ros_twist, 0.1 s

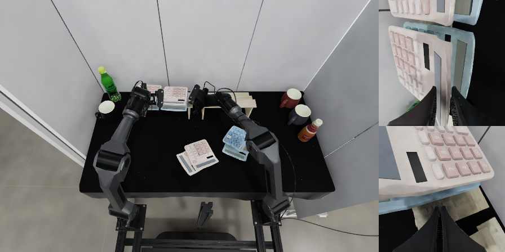R 505 17 131, 45 59 -67, 88 -42 22, 0. L 464 238 201, 51 13 -85, -86 7 -51, 14. Camera -128 41 985, 50 -1 -87, -3 -100 -1

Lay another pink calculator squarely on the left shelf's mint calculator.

right_twist: {linear: {x: 0.000, y: 0.000, z: 0.000}, angular: {x: 0.00, y: 0.00, z: 0.05}}
right_gripper: {position: 0.000}
left_twist: {linear: {x: 0.000, y: 0.000, z: 0.000}, angular: {x: 0.00, y: 0.00, z: 0.00}}
left_gripper: {position: 0.000}
